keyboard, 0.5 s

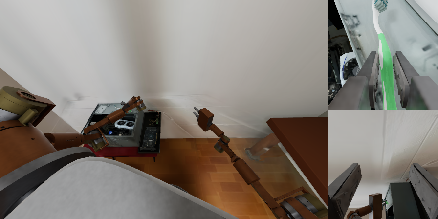R 210 642 552, -46 10 88, 8 99 -7, 44. L -389 710 659, -64 70 33, 45 0 89, 12. Base. Head 23 49. Camera 919, -3 75 67, 100 4 0

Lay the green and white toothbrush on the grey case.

R> x1 L> d1 f8 w16 x4
